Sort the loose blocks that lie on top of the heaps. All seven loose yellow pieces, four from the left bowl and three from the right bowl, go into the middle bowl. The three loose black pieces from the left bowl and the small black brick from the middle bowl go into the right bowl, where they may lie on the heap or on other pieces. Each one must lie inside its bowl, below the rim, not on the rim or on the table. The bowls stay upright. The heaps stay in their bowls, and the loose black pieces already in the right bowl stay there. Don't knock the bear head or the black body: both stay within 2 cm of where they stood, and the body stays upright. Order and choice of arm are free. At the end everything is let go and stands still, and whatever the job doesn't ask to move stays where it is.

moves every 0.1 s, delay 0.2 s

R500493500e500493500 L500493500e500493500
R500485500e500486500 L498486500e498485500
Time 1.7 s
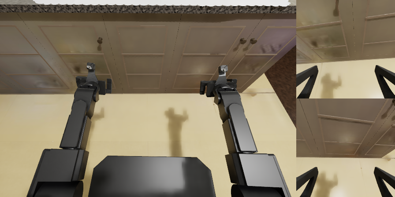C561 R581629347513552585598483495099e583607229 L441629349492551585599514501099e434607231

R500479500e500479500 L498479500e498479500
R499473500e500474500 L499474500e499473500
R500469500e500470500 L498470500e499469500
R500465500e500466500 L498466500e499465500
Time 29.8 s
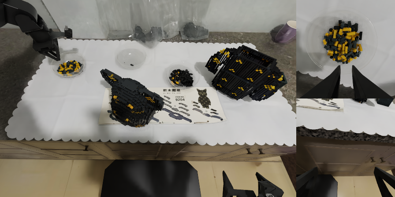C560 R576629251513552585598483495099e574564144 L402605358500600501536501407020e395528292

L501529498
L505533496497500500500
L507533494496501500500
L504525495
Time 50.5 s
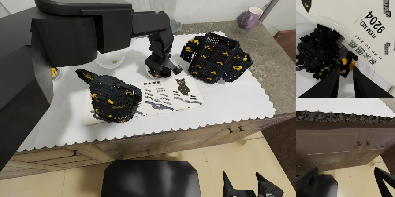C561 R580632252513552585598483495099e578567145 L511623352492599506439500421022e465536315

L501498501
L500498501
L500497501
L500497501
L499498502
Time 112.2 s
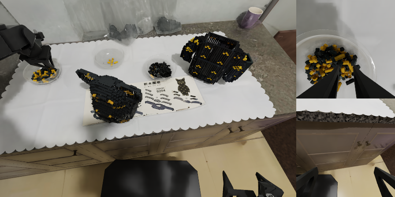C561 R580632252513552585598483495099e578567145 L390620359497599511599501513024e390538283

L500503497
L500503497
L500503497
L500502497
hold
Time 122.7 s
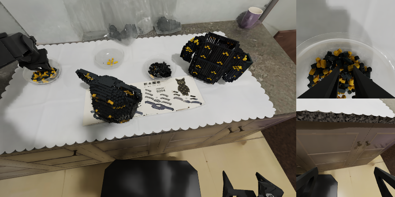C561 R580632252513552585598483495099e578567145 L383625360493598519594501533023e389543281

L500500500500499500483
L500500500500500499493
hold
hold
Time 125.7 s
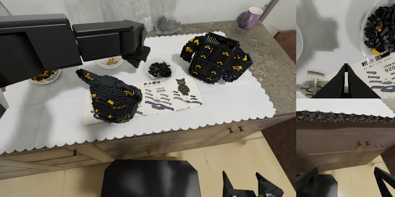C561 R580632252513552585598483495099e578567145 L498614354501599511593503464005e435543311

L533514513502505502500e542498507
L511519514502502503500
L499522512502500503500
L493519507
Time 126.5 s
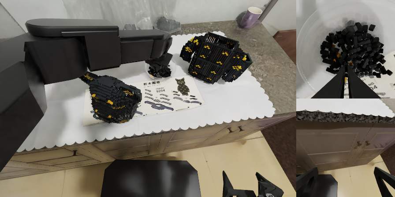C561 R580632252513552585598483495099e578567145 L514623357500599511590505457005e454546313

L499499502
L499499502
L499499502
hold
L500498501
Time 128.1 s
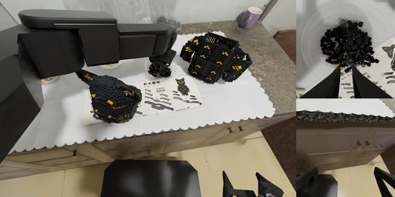C561 R580632252513552585598483495099e578567145 L515614355498599513590507456020e453541314

L487459484507502499500e475468499
L482480482504502500500e476478497
L479490484503502501500
L487497490
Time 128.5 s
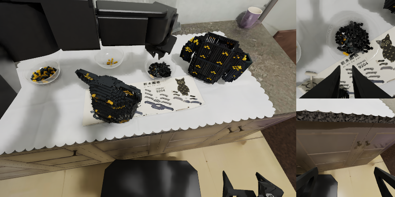C561 R580632252513552585598483495099e578567145 L510596350498597523590511458020e444531315

L493498495
L498498499
L498498500
L497498501
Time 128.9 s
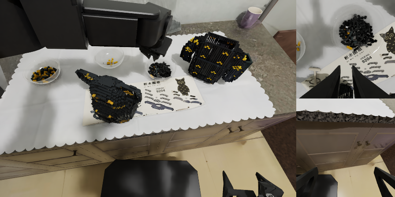C561 R580632252513552585598483495099e578567145 L507596348498597524590512458020e440529314

L497498501
L499498501
L500498501
L500498501
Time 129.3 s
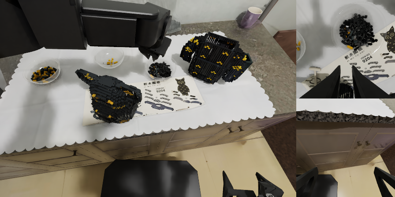C561 R580632252513552585598483495099e578567145 L506596348498597524590512458020e440528314

L500498501
L500498501
hold
hold
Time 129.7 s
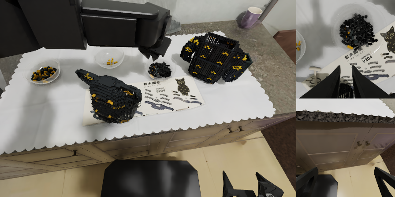C561 R580632252513552585598483495099e578567145 L506596348498597524590512458020e440528314

hold
hold
hold
hold
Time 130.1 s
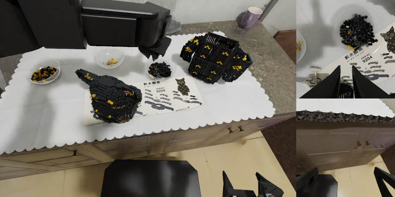C561 R580632252513552585598483495099e578567145 L506596348498597524590512458020e440528314

hold
hold
hold
hold
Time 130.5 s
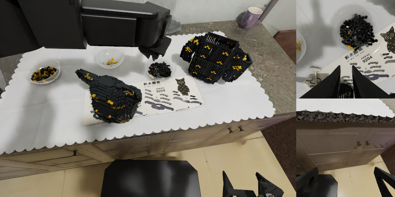C561 R580632252513552585598483495099e578567145 L506596348498597524590512458020e440528314

done
